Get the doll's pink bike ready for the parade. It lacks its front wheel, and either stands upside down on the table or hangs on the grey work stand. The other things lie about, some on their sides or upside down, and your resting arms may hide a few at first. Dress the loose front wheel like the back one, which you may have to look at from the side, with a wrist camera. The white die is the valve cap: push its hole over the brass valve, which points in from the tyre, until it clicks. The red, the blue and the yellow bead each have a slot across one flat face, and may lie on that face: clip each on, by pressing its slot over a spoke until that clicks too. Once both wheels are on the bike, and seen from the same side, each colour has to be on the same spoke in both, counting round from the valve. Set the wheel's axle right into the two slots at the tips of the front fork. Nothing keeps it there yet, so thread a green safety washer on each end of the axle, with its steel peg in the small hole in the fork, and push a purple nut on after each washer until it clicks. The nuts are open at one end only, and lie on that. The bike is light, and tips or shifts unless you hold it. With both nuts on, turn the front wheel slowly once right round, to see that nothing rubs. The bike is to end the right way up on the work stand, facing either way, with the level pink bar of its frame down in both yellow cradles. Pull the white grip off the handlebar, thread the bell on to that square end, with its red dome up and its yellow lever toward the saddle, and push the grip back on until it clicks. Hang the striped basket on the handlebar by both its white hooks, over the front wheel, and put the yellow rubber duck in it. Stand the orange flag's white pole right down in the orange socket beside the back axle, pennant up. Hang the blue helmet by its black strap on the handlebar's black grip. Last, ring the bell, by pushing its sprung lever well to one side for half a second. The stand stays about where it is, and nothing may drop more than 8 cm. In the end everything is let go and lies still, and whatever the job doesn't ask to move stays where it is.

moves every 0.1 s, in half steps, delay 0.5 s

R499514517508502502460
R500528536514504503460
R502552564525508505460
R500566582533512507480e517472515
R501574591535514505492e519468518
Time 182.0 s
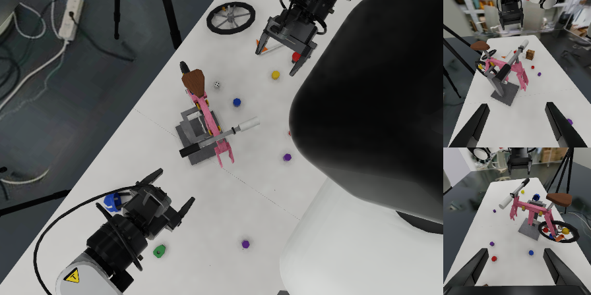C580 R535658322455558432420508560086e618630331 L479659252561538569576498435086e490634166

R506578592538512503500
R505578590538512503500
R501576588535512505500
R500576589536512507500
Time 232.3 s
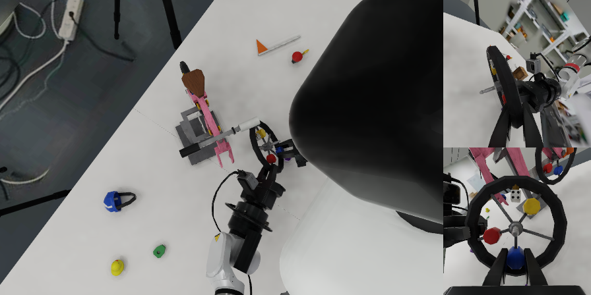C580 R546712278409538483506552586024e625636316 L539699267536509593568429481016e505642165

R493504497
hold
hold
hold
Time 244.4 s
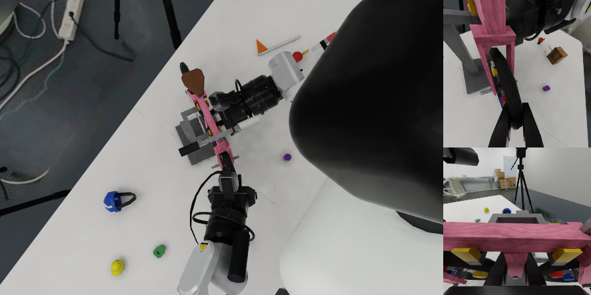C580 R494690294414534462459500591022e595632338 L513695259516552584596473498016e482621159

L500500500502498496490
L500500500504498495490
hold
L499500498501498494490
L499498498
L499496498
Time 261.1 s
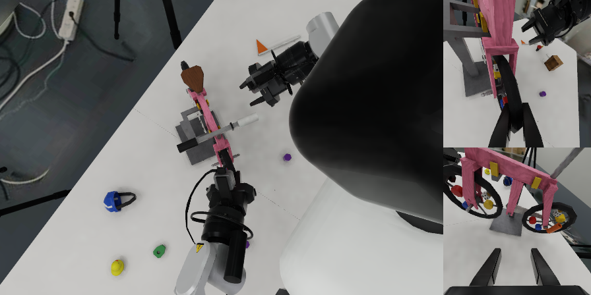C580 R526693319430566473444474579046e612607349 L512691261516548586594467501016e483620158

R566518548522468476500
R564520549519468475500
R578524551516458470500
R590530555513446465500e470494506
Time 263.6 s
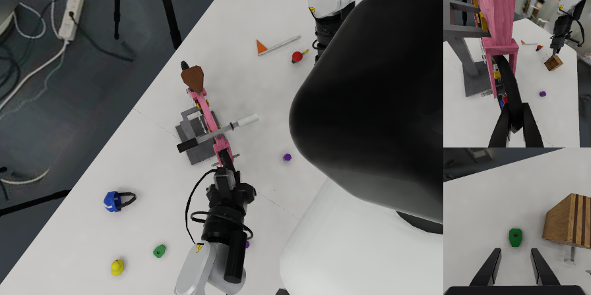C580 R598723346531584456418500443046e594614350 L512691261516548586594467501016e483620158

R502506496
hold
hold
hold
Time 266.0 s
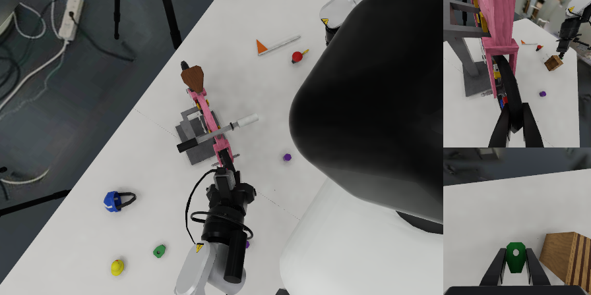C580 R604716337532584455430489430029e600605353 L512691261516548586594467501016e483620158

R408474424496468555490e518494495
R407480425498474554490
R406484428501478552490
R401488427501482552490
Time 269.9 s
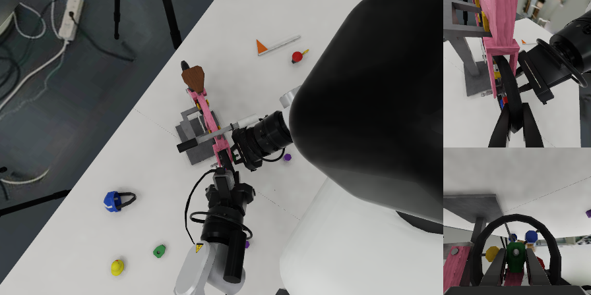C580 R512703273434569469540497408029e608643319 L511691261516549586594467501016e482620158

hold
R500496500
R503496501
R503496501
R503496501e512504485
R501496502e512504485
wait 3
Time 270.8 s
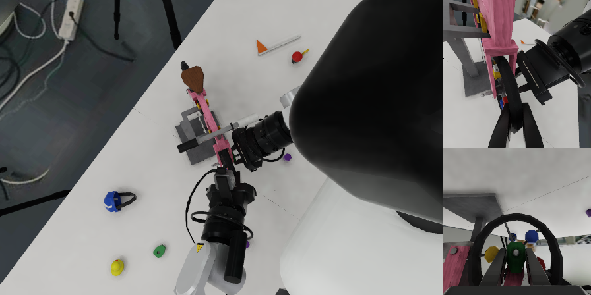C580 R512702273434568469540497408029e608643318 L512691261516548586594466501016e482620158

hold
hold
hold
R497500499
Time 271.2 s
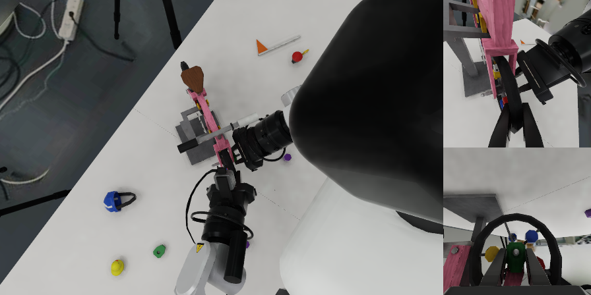C580 R512702273434568469540497408029e610644316 L512691261516548586594466501016e483620158

hold
R496500498
R495500496
R493500497e503508479
R493500497e504508478
R496500498
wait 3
R499498498500500500514
R499498498500500500511
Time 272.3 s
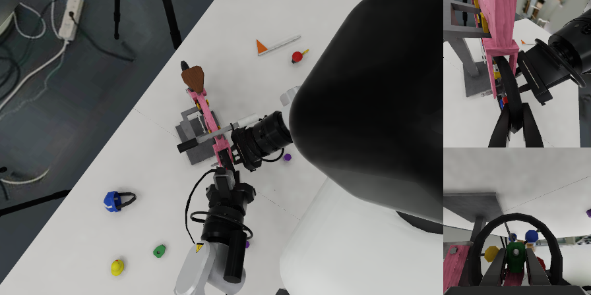C580 R511702273434568469540497408029e610645314 L512691261516548586594467501016e482620158

R499500498500500500509
R504504502
R504504502
hold
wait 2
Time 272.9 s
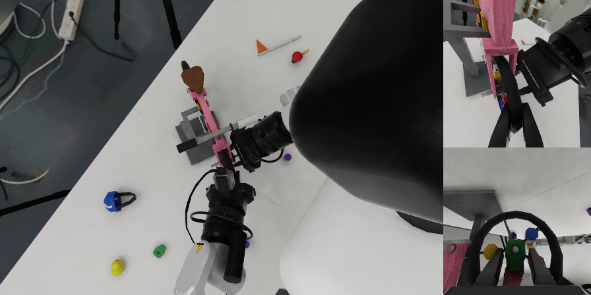C580 R511702272434568468540497408039e610645313 L512691261516548586594467501016e482620158

R513490506
R525476512
R543470517504498495500
R557470517508494487500
R571504505523482470500
R577536497538474456500e474514493
R577546489543470449500e450528483
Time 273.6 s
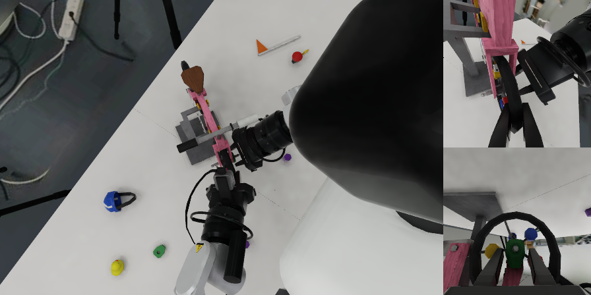C580 R513700274434568469540497409039e612643315 L512691261516548586594467501016e482620158

R572542485540470452500
R572544488542468451500
R573546487542468451500
R563540487536470457500e205428599
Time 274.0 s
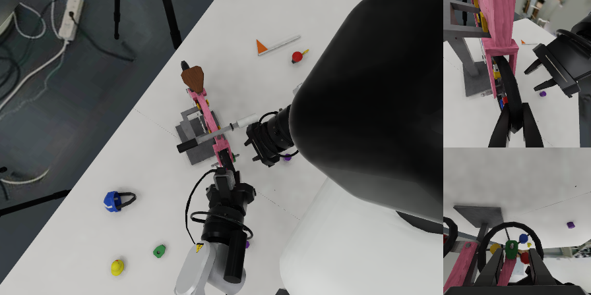C580 R526700276450582474548502412039e614641318 L512691261516548586594467501016e482620158

R570546525548466453500e213418546
R562544545548470461500e290436489
R531526539537476476500e382464461
R509510511515490490500
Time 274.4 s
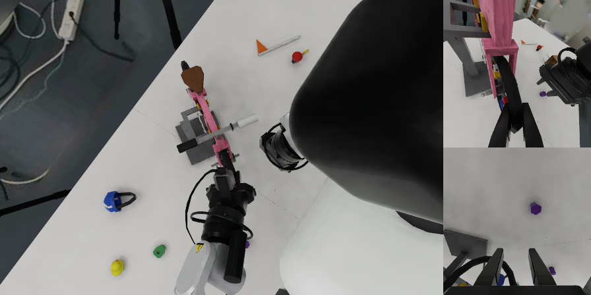C580 R544710270490599493567502426039e593644316 L512691261516548586594467501016e482620158

hold
hold
hold
hold
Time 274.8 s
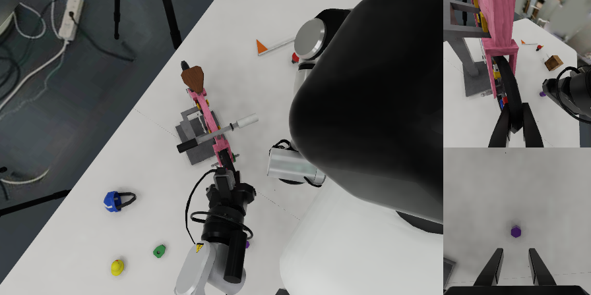C580 R555717273515597519579499439039e558637321 L512691261516548586594467501016e482620158

R501508502500510500500
R503516505500520500500
R506530508500518500500
R507538510500512500500e497500499
R508538509e495498496
R506534508
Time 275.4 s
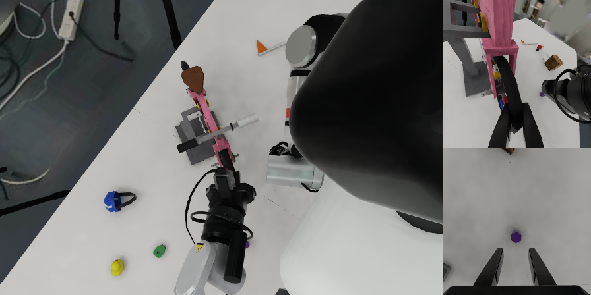C580 R555718273516597520579500438039e555636319 L512691261516548586594467501016e482620158

R505530504
R507526503
R503514501
R502506499
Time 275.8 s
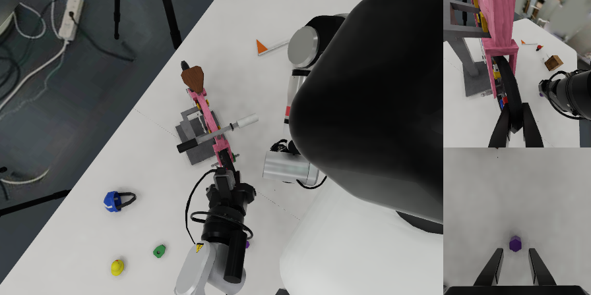C580 R556724275518597519572500431039e556637319 L512691261516548586594467501016e482620158

hold
hold
hold
R502500499498500501461
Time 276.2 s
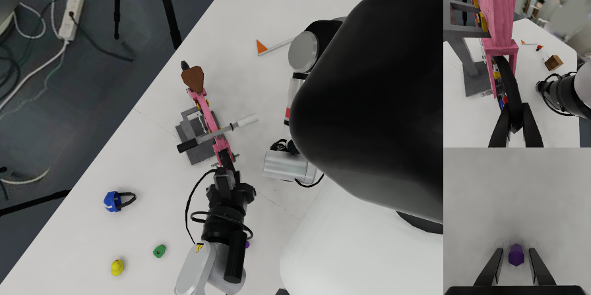C580 R557730276518597519572500431039e557638317 L512691261516548586594467501016e482620158

R502500499498500501461
R501500502500500500476
R500500500500500500480
R500500500500500500480
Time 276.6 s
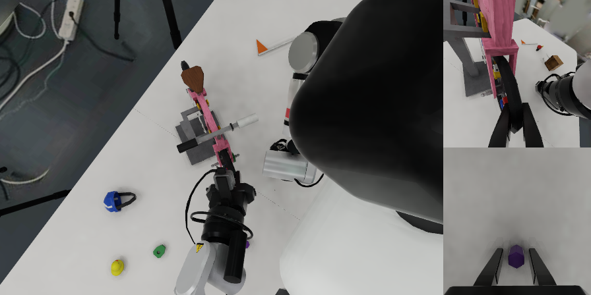C580 R557730276518597519572500431039e557638317 L512691261516548586594467501016e482620158

R500500500500500500480
hold
hold
hold
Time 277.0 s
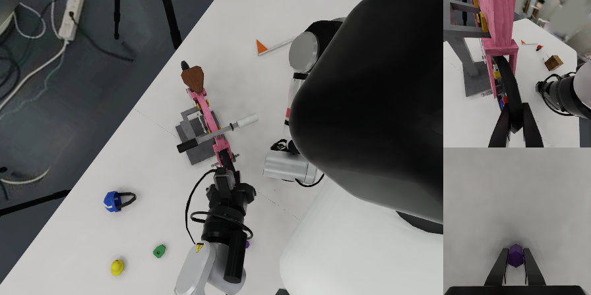C580 R557730276518597518572500431021e557637319 L512691261516548586594467501016e482620158

hold
R498478501
R498458501
R474450501485504524490
R454454500472506548490
R445460503467508558490
R443464502462508562490
R459474503470506549490e609492555
R472482504477504530490e668522517
R487492499487506516490
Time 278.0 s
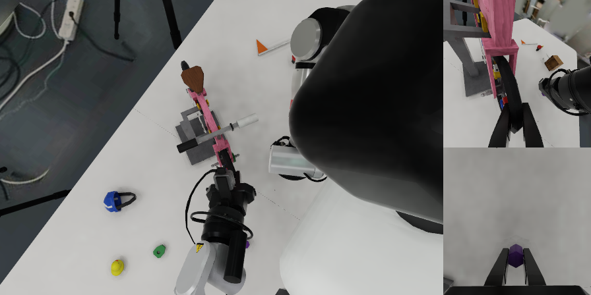C580 R554722275506599511571504429021e559635324 L512691261516548586594467501016e482620158

R490494507489512519490
R480488499484510530490e735538338
R472486519476518543490e686504375
R472488538473522547490e615478430
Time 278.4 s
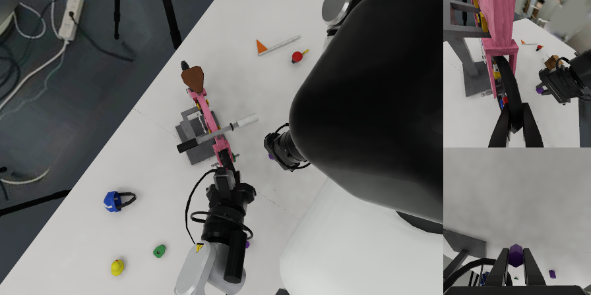C580 R542715275466593486566513426021e582632334 L512691261516548586594467501016e482620158

R462482523468516553490
R447472507464510561490
R452476511467510556490
R451476506470510552490
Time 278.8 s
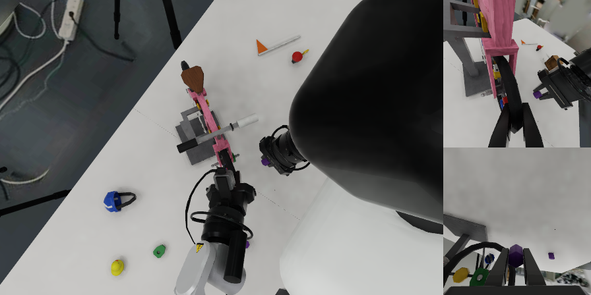C580 R536712272451584477562515423021e612639322 L512691261516548586594467501016e482620158

R462482504476506540490
R472488504483504528490e458520509
R484494501492502513490e472508516
R493498500
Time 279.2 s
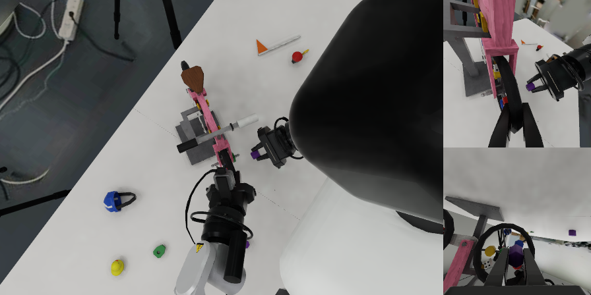C580 R526707276418546466546517413021e624638314 L512691261516548586594467501016e482620158

hold
hold
hold
R494496499501502494490
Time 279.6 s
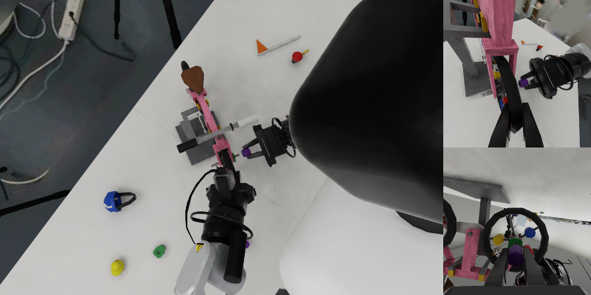C580 R520704276409522465539514409021e619641312 L512691261516548586594467501016e482620158

R488492496502502489490
R485492496500502493490
R485496496
R482498495e484506506
R481498493e481506508
R483498492
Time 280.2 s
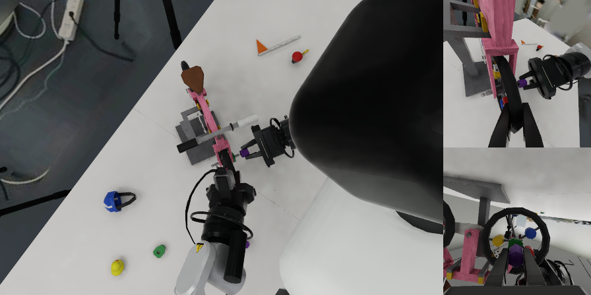C580 R519704276410527465539513409021e618642313 L512691261516548586594467501016e482620158

R484498494
R489498495
R494498499
R496498498
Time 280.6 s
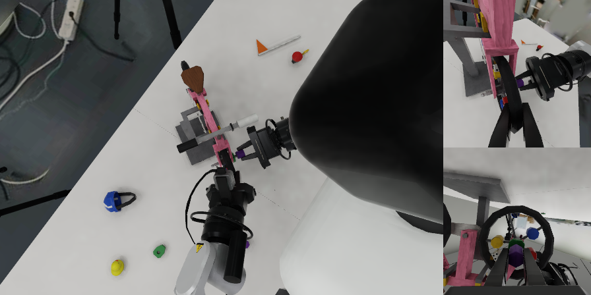C580 R516703275410527466539513409021e617642313 L512691261516548586594467501016e482620158

R496498498
R496498498
R496498498
R496498498
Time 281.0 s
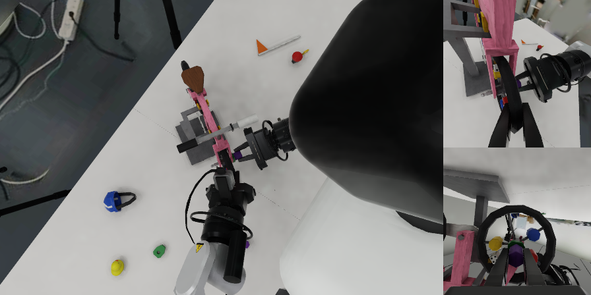C580 R515703274410528466539513409021e615643313 L512691261516548586594467501016e482620158

R496498498
R496498498500500500514
R496498498500500500512
R496496498500500500509
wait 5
R520494508
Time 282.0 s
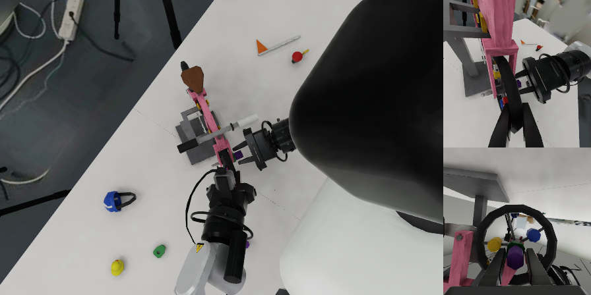C580 R514703274410528466539513409032e616642314 L512691261516548586594466501016e482620158

R540488517
R552488494498506497500
R552488466496514493500
R531494424493522490500
R511498401492528488500
R499496416491524489500
R502500446494516492500
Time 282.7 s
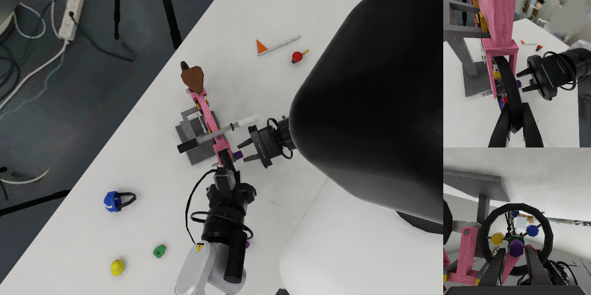C580 R519701275410528466538513409032e620641312 L512691261516548586594466501016e482620158

R500500478498508497500
R502502492
hold
hold
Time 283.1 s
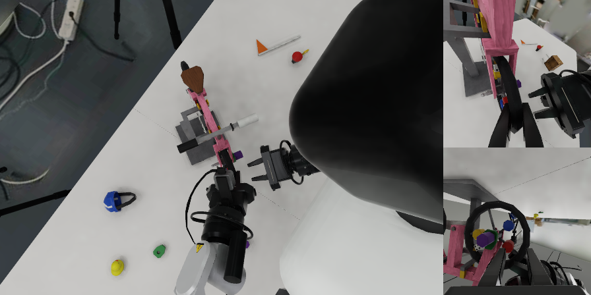C580 R524700258408534480523506403032e629640290 L512691261516548586594466501016e482620158

R492506498
R482508495
R471510496
R466512496
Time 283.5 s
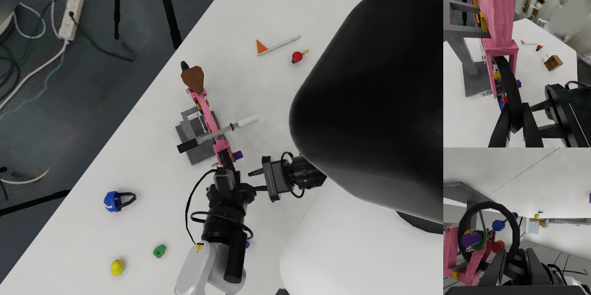C580 R524700255408535483520505402032e630639281 L512691261516548586594466501016e482620158

R465512495
R465512495
R469512497502500499500
R473510496
R486504497
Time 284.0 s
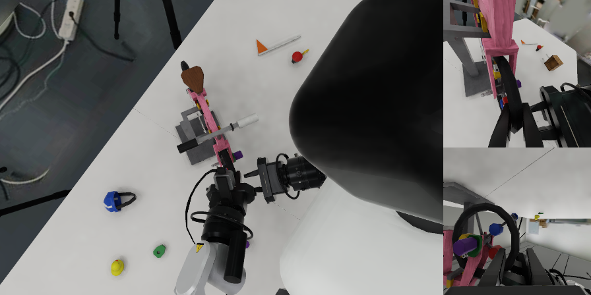C580 R520702254408535483520505402032e627641280 L512691261516548586594466501016e482620158

R494500499
hold
hold
R498500501501500502468
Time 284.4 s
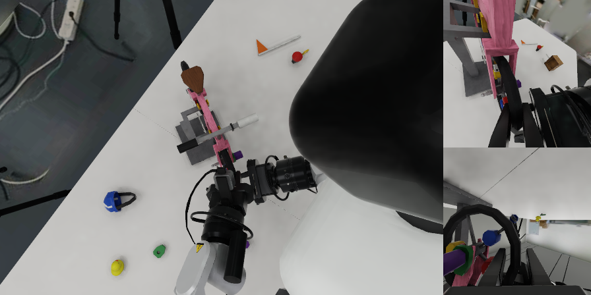C580 R514705253408536483520505402032e622644278 L512691261516548586594466501016e482620158

R498500501501500502468
R499500498500498500483
R499498498500498500484
R500498500500500500484
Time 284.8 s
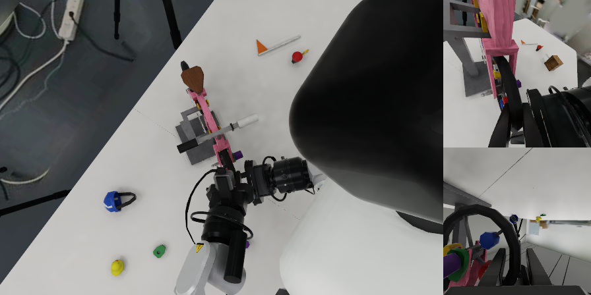C580 R513705253408536483520505402032e620645277 L512691261516548586594466501016e482620158

R500498500500500500484
hold
hold
hold
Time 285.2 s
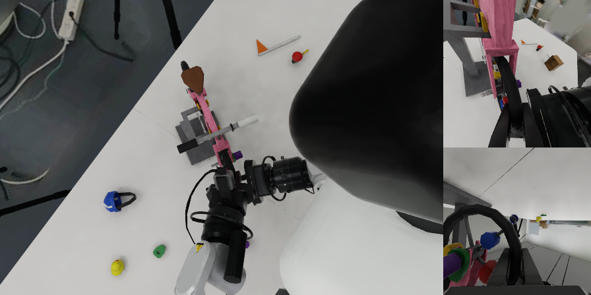C580 R513705253408536483520505402017e620645278 L512691261516548586594467501016e482620158

hold
L500498500500500500531
L500500500500500500531
L500500500500500500524
L497500499500500500506
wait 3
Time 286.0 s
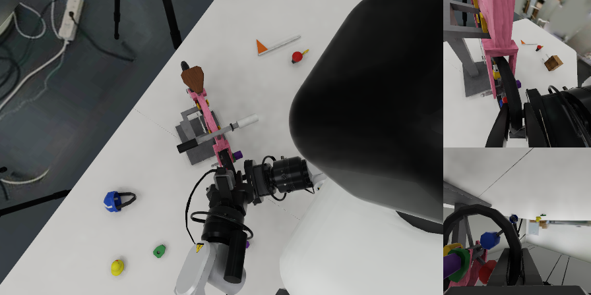C580 R513705253408536483520505402017e620645278 L512691261516548586594466501031e482620158

hold
hold
L497490481
L493480461
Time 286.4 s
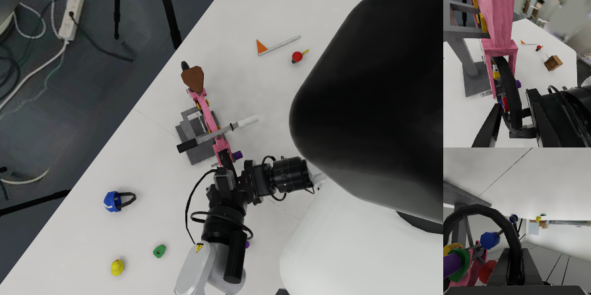C580 R513705253408536483520505402017e620645278 L512691261516548586594466501045e483619157

L480488441493480497500
L464498432489462495500
L452520431483442489500
L441538436478426486500
L441544444480420485500
L441544444480420485500
L441542444480420485500
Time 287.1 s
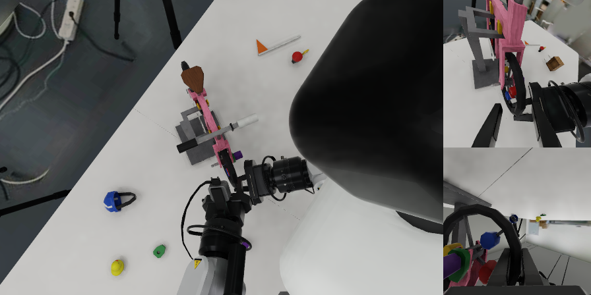C580 R513705253408536483520505402017e620645278 L508688253509550586593466510045e488615150

L441540444481422486500
L442540445481422486500
L439544445478420486500
L439540449481422486500
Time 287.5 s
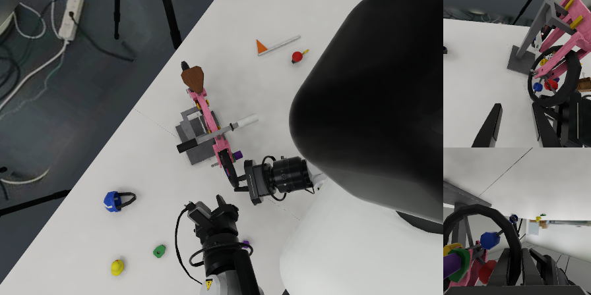C580 R513705253408536483520505402017e620645278 L494697238467564569566463566045e508620142

L439538452481422486500
L439540449479422487500
L437538453479422487500
L444536456482428488500
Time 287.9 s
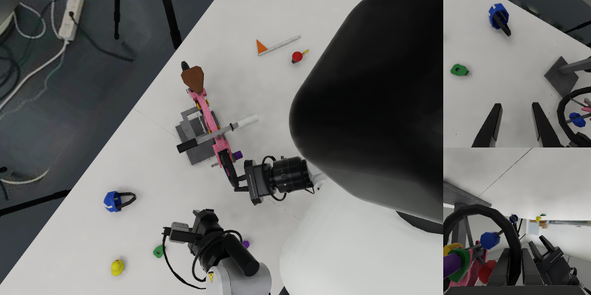C580 R513705253408536483520505402017e620645278 L481706226444577530513473595045e520631148

L447532461486432490500
L463526470487450492500
L473516482491466494500
L488508493498484497500
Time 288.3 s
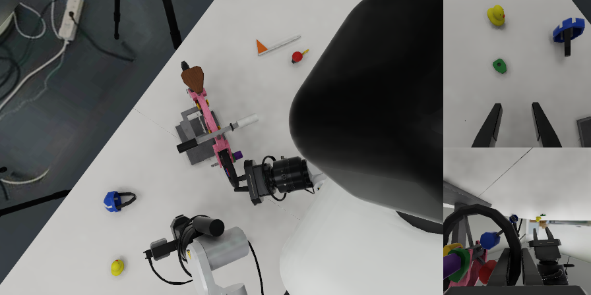C580 R513705253408536483520505402017e620645278 L470713215446584491463487592045e523643161

L497502499
hold
hold
L492516496500498500500
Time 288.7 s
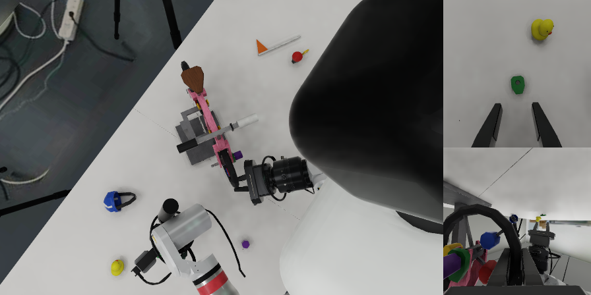C580 R513705253408536483520505402017e620645278 L461719207462584462428499569045e518650176

L484530491500494500500
L483536485
L483538485
L486532483
L487526484
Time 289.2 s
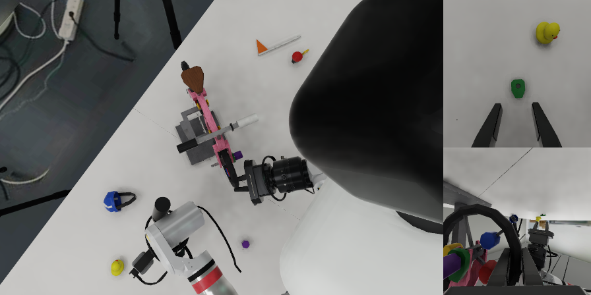C580 R513705253408536483520505402017e620645278 L460721207465584459425500566045e516650178

L493514493
L499502498
L498498501
Le491498497
